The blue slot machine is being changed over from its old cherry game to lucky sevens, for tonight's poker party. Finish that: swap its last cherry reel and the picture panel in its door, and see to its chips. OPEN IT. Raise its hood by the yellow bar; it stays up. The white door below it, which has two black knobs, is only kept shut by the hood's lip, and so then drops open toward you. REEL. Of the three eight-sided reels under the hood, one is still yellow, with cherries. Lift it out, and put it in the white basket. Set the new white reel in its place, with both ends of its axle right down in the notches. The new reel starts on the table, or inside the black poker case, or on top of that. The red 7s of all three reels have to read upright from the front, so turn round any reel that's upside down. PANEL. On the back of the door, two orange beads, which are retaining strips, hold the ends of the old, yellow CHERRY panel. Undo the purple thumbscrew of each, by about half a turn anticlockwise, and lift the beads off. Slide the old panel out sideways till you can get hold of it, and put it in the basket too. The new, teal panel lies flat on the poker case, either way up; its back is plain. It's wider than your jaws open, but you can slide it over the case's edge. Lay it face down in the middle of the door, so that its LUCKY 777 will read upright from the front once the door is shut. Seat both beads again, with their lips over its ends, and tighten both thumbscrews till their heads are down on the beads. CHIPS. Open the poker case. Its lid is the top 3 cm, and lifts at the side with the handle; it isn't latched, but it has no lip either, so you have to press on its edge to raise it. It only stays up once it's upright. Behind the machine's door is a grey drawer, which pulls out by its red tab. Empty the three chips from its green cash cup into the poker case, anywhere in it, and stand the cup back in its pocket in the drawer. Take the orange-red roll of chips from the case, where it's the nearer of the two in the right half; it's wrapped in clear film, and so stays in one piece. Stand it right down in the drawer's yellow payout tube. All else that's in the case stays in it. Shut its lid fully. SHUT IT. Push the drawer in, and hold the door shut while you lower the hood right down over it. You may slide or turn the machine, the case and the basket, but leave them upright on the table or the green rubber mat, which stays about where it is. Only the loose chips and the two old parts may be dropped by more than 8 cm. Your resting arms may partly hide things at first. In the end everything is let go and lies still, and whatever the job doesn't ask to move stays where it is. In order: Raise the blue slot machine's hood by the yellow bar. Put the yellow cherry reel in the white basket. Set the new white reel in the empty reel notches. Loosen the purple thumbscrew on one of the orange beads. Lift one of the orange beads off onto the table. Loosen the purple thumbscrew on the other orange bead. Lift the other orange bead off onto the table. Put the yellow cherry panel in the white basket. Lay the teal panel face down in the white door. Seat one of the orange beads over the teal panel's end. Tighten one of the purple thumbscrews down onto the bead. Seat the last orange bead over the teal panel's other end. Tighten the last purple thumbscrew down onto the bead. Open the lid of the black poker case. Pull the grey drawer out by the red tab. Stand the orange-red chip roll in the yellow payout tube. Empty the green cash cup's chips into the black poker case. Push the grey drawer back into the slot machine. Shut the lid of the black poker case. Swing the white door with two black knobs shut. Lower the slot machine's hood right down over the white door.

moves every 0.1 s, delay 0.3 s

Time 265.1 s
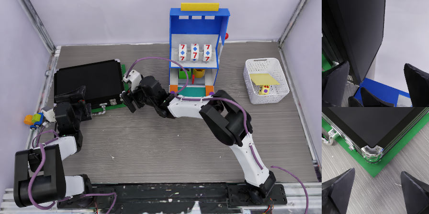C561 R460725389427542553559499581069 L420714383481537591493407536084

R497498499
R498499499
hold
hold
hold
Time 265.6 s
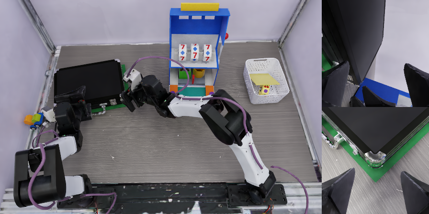C561 R459723389423538551555500583069 L420714383481537591493407536084

R494504502
R488507504499500499500
R482509507
R480508508
R482506508499500499500
R483504506499499499500
R488503501
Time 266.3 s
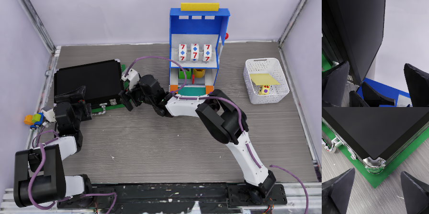C561 R456725391423538551555500583069 L420714383481537591493407536084

R493502497
R496501495
R496500495
R496500496
R496500496
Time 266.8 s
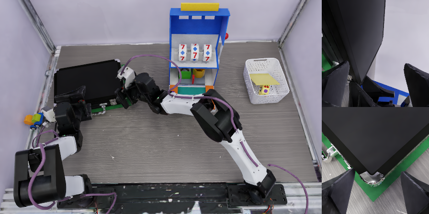C561 R452727395422537550554501584070 L420714383481537591493407536084

R496500496
R497501496
R499502497
hold
hold
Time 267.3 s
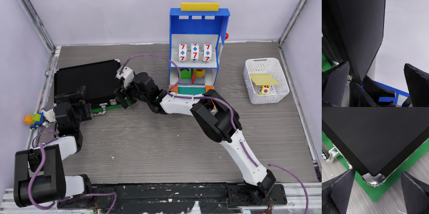C561 R451726394422538550554501584070 L420714383481537591493407536084

R501499502
R501499502
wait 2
R500499501501501501494
R500499501501501501494
R500499501501501501488
R500499500500500501488
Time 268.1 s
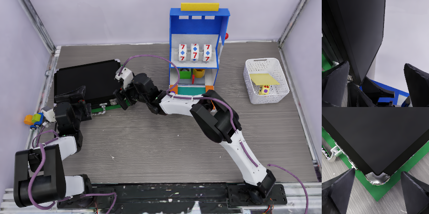C561 R451727394422539549554501584069 L420714383481537591493407536084

R500499500500500501488
R500500500500500501488
R500499500500500501488
R500499500501500501494
R500499500501500501494
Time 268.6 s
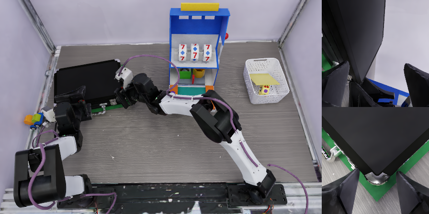C561 R451727394423539550554500584056 L420714383481537591493407536084

R500497501500500500494
R500494501500500500504
R500491501
R500487502
R500483503
R499479503
R499479504
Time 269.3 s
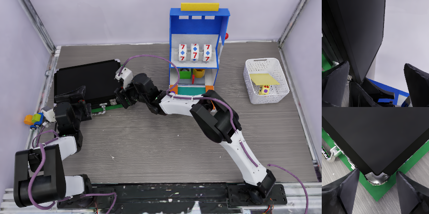C561 R451727394423539550554500584055 L420714383481537591493407536084

R499479504
R498479504502500503500
R498479504503500503500
R498479504503500503500
R498479504503500503500
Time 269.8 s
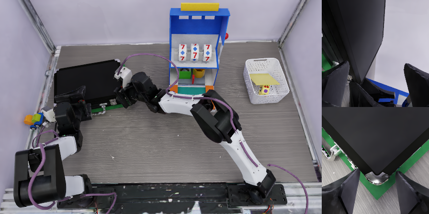C561 R451727394424542549554501584054 L420714383481537591493407536084

R498479504503500503500
R498480504503500503504
R498480503503500504500
R498481503503500504500
R497481503503500504504
R496483503503500504500
R496483503503500504500
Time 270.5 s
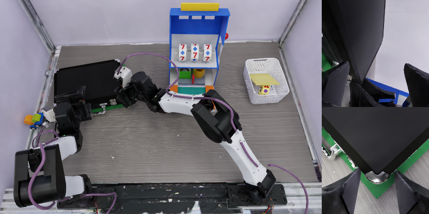C561 R451727393424543549554501584051 L420714383481537591493407536084

R496485503503500504504
R496487503503500504500
R496489503503500504500
R496490503503500503500
R496490503503500503500
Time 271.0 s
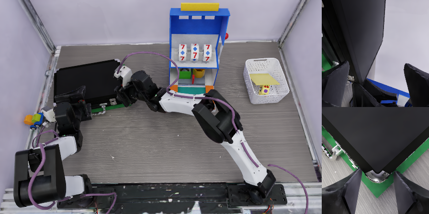C561 R451725393424543549554501584048 L420714383481537591493407536084

R496491503503500503500
R496491503503500503500
R497491504503500503500
R497491504503500503500
R497491504503500503500
R496491503503500503500
R496491503503500503500
R496491503503500503500
R497491504503500503500
R497488504502500503500
R497486504502500502500
R496482504502500502500
R496479504502500502500
R496477505502500503504
R495476506503500503500
R495481505503499503500
R495485505503499503500
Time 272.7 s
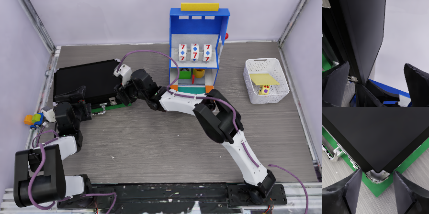C561 R451723393424543549554501584047 L420714383481537591493407536084

R495486505504499503500
R495486505504499503500
R495486504504499503500
R495486505504499503500
R495486504504499503500
R495486504504499503500
R494486504504499503500
R494486504504499503500
R495486504504499503500
R495486504504499503500
R495486504504499503500
R495483504504499502500
R495481505503499502500
R495477506504499502500
R494474507504499503500
R494475506505499503500
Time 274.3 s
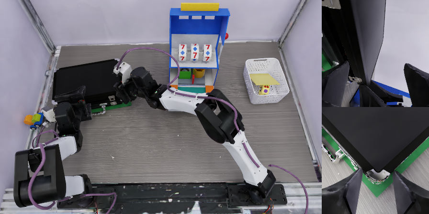C561 R451720394424543549555502584046 L420714383481537591493407536084

R494479505505499503504
R495483505506499503500
R495487505505499502500
R495492505505499502500
R495495504504499501504
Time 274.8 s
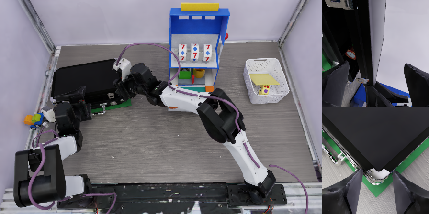C561 R451716395424543549555503583045 L420714383481537591493407536084

R495497503504499501500
R495497503504499501500
R496497503504499501500
R496497503504499501500
R496497503504499501500
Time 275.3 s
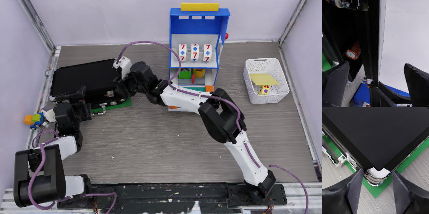C561 R451714395423542549555503583044 L420714383481537591493407536084

R495497503504499501500
R495497503504499501500
R496497503504499501500
R496497503504499501500
R496497503504499501500
R495497503504499501500 L498497503
R495497503504499501500 L496494506500499500500
R496497503504499501500 L496493510
R496497503504499501500 L495493515
R496497503504499501500 L495495517
R496497503504499501500 L495499516
R496497503504499501500 L496498516
R495497503504499501500 L495496517
R496497503504499501500 L495493518
R495497503504499501500 L495493517503500500500
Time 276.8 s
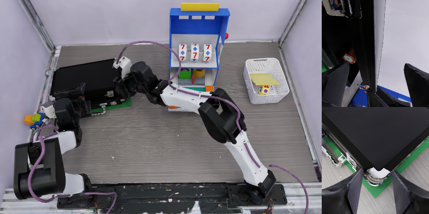C561 R451714395423542549555503583044 L419714387481539590492408538084

R496497503504499501500 L496491513504500500500
R496497503504499501500 L497490510504500500500
R495497503504499501500 L498489508504500500500
R495497503504499501500 L498489508504500500500
R496497503504499501500 L498489508504500500500
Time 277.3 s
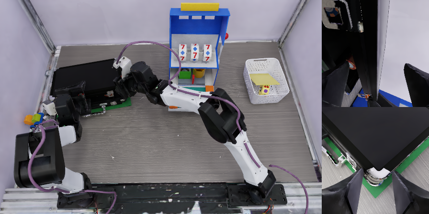C561 R451714395423542549555503583044 L418716391480541589492409540084

R496497503504499501500 L498489507504500500500
R495497503504499501500 L499490506504500500500
R495497503504499501500 L499494503
R496497503504499501500 L500497502
R495497503504499501500
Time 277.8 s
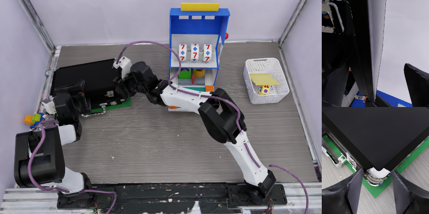C561 R451714395423542549555503583044 L417715392480539590492408538084

R496497503504499501500
R496497503504499501500
R496497503504499501500
R496497503504499501527
R496497503504499501527
R497500502502499500521
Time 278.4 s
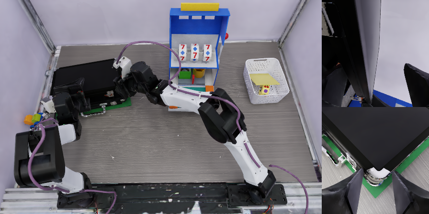C561 R451714395423542549555503583044 L417713393480537591492407536084

R505525494495500493500
R509543490490500489500
R509546490489500488500
R509545490489500489500
R519535485490500489500
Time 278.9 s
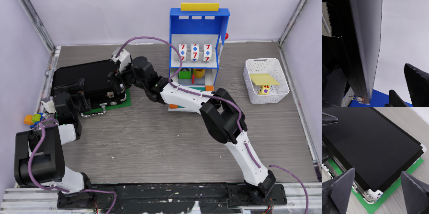C561 R448701399419526553554498584070 L417714393480537591492407536085

R527522480491500491500
R534507475493500492500
R536477477497500497500
R529460484
R523463489
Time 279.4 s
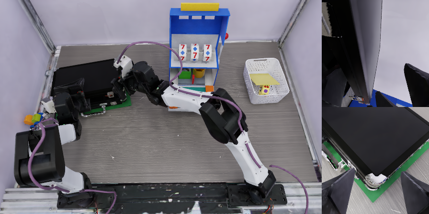C561 R452712395422538550554500584070 L417714393480537591492407536085

R515483493
R512503496497500498500
R509512498496500496500
R508511499497500497500
R508508500497500497500
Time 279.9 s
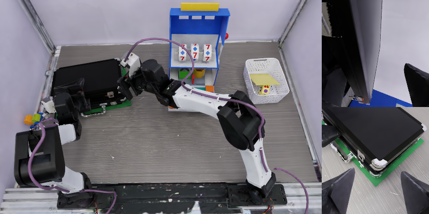C561 R459699389421535551554499584070 L417714393480537591492407536085

R508508500497500497500
R507507500497500498500
R506505500
R503502499
hold
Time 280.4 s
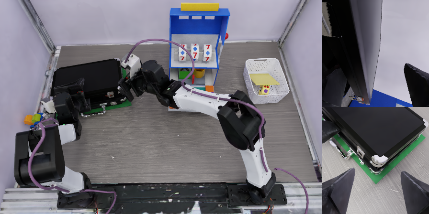C561 R460701388422537550554500584070 L417714393480537591492407536085

R499496499
R499496500
R499495500
R499495500
R499496500
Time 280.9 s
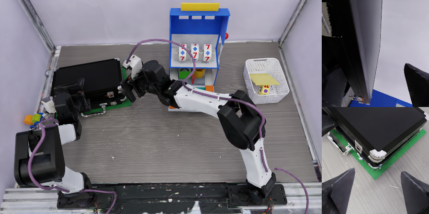C561 R462703389423539550554500584070 L417714393480537591492407536085

R499496500
R499498500
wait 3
L501503497488500498494
L502506494477500496494
L500491502472500494488
L498481509469500494488
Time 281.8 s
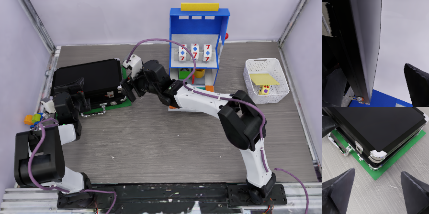C561 R462702388422539550554500584070 L417714393480538590492407537084

L497481515467500493488
L496486517466500493488
L496500519463500492488
L496508519462500492488
L495507525468500493488
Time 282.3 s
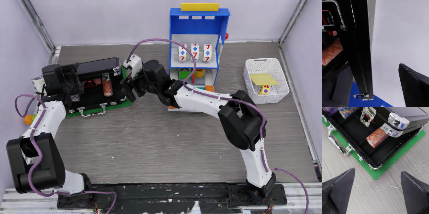C561 R462702388422539550554500584070 L415695402482554582489416553066

L493503529474500494490
L493504529482500496495
L493505529488500497500
L494512524491500498500
L494518522492500498500
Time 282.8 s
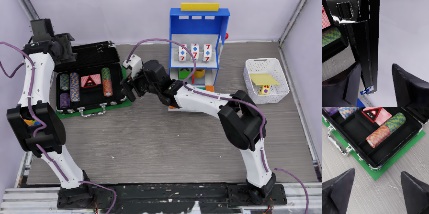C561 R462702388422539550554500584070 L411681420485571568485430570047

L494525522494500498500
L494530523495500499500
L494537522496500499500
L493540523497500499500
L493542523498500500505
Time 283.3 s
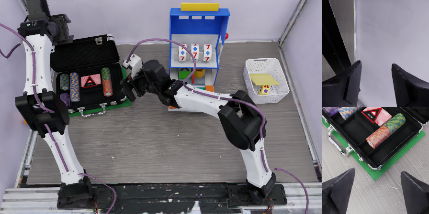C561 R461702389422538550554500584070 L409674434485569571486427567047

L493542525499500500505
L491537530502500501506
L490533534505500501500
L491517533513500503500
L491500529522500505500
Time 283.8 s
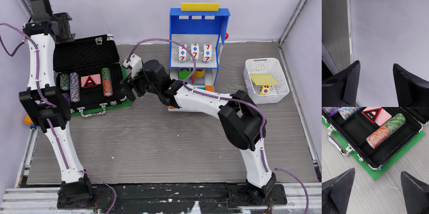C561 R461702389422538550554500584070 L407678442484566574486425564051

L494491516527500506505
L497481504530500507505
L498476497525500506505
L498478495519500504500
L498485498512500503500
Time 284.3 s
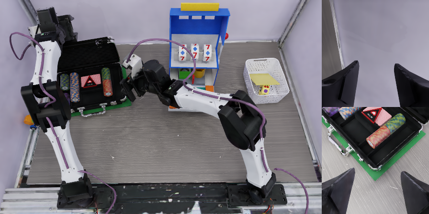C561 R461702389422538550554500584070 L405686450482553583489415551056

L498498498505500502500
L498507499
L498511497
L498513497
L499514496
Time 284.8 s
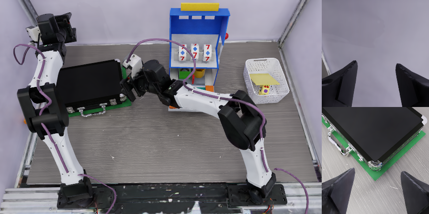C561 R461702389422538550554500584070 L405678450480534592492406533059

L499512497
L499507498
hold
hold
hold
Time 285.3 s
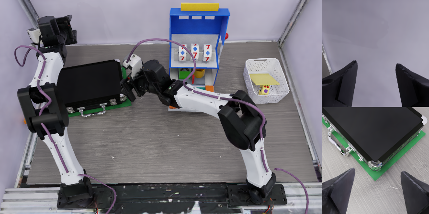C561 R461702389422538550554500584070 L405681449480535592492406534059

hold
hold
R498506501501501501500 L503499487502500500500
R495512503502501502500 L505499475504500500500
R494522503 L508503454504501500511
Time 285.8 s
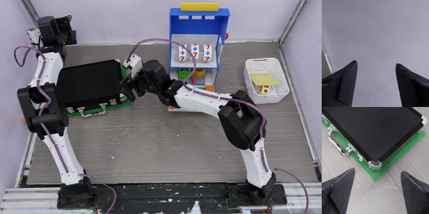C561 R461702389422538550554500584070 L405681449480535591493406534059

R495532503 L509500443505501501511
R495543502 L510501435505500501515
R495549501498501497500 L511503434505500501508
R495549500498501497500 L512509437504500501512
R494546499498501498500 L511516440504500501508
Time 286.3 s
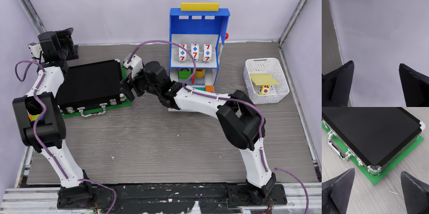C561 R460703390421534551554500584070 L408686432481537591492407536071

R495544498498501497500 L512526444503500500505
R496543496498500497500 L513533447
R497534495498500497500 L515538454
R498526495498500497500 L516540459
R498519496 L515537467502501500500
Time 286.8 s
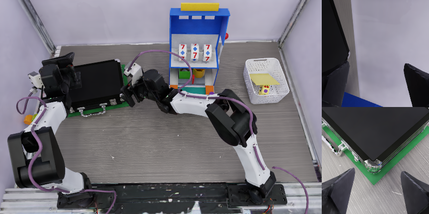C561 R459715391422535551555500584070 L413693404480535592493406534084

R498517496 L513533472501500500500
R498517496 L511524481500501499500
R498517495 L509519486499500499500
R498516496 L504511494
R500513497 L503507499
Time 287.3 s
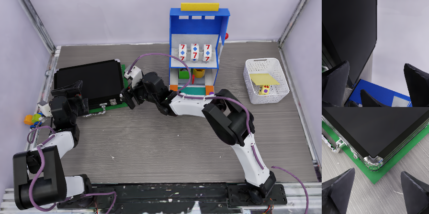C561 R459719390422536551555500584070 L417709386481537591493407536084

R501507499 L501504502
R502502500 L501504503
L501505502
L501505502
L501506502
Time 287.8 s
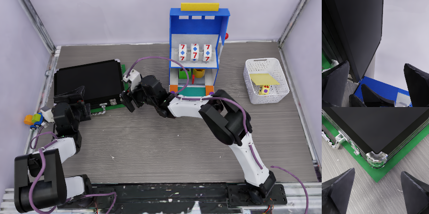C561 R458723389423539550555500584070 L419712382482536591493407536084

L500506502
L500505501
L499502501
R500498501
R500498501
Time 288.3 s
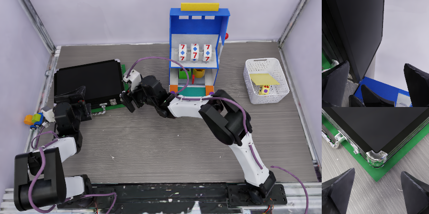C561 R459723389423539550555500584070 L420713383481537591493407536084

R500498501
R494502504
R489505508
R483507511
R478507514
R477503513
R478500511
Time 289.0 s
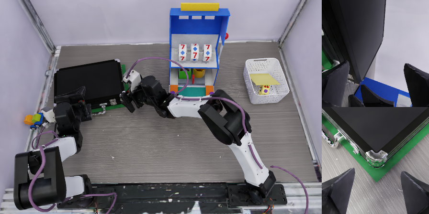C561 R458725390423539550555500584070 L420713383481537591492407537084

R483499506
R489499502
R494501500
R496501499
R495500500
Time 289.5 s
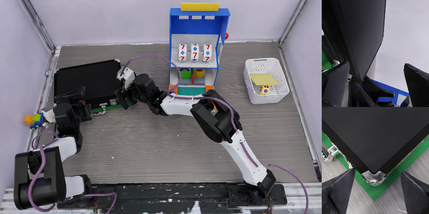C561 R452727394423537551555500583070 L420714383481537591492407537084

R495499500
R496499500
R498501499
hold
hold
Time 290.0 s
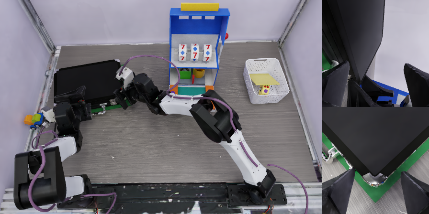C561 R451726394423538551555500583070 L420713383481537591492407536084

hold
hold
R499498501
R499498501
R499498501
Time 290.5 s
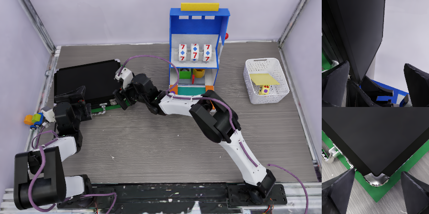C561 R450727394423539550555500584070 L420713383481537591492407536084

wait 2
R500500500500500501494
R500500500500500501494
R500500500500500500488
R500500500500500500488
R501500500500500500488
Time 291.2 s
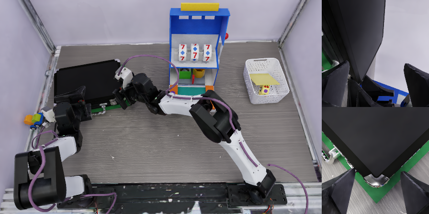C561 R450727394423539551555500584067 L420713383481537591492407537084

R501500501500500500488
R501500501500500500494
R501500501500500500494
R501498501500500500494
R501496501500500500504
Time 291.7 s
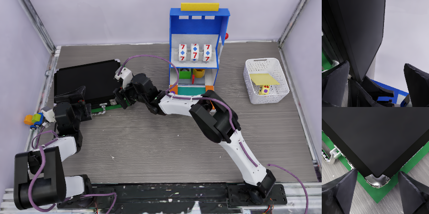C561 R450727394423539550555501584061 L420713383481537591492407537084

R501492502
R501489502
R501486502
R501483503
R500479504
R500475504
R500475504502500502500
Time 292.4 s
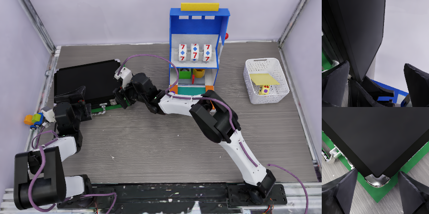C561 R450727394423540550555501584061 L420713383481537591492407537084

R499476505503500503504
R499476505503500504500
R499475505503500504500
R499476505504500504500
R499475505504500504500
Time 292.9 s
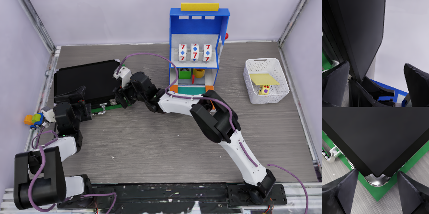C561 R450727394424543549555501583059 L420713383481537591492407537084

R499476505504500504500
R499477505504500504500
R498477504504500504504
R497478503504500504500
R496479503504500504504
R496482504504500504500
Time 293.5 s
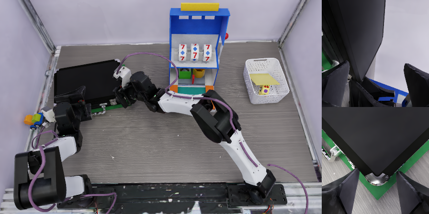C561 R451727394424543549555501583056 L420713383481537591492407537084

R496486504503500504504
R496490504503500503500
R496491503503500503500
R496491503503500503500
R496491504503500503500
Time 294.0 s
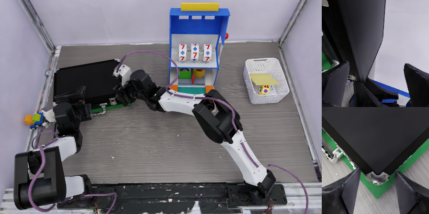C561 R451724394424543550555501583052 L420713383481537591492407537084

R496491504503500503500
R496492503503500503500
R496491503503500503500
R496492503503500503500
R497491504503500503500
R496491503503500503500
R497492504503500503500
R496489503502500503500
R497487504
R497483504
R496479505502500502500
R496475505502500503500
R495473506503500503500
R495475505503500503500
R495480505504499503504
R495482505504499502500
R495483505504499503500
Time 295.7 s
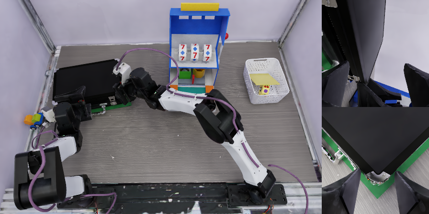C561 R451721394424543549556502583051 L420713383481537591492407537084

R495483504504499503500
R495483505505499503500
R495483505505500502500
R495483504505500502500
R495483505505499503500
